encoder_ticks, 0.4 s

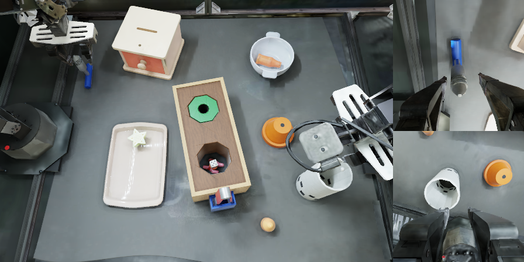R joints 21 -22 26 0 85 3, -89 -248 202, 1 0 -100, 94 34 1, 26. L joints 58 -16 45 1 59 -37, 197 347 81, 2 -1 -100, 7 -100 1, 43. Camera -249 1 696, 37 4 -93, 2 -100 -4
2288,1796,2349,2048,3013,2079,26,2710,1867,2564,2061,2717,1625,43

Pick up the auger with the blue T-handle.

2288,1796,2349,2048,3013,2079,26,2719,1891,2583,2054,2681,1617,43
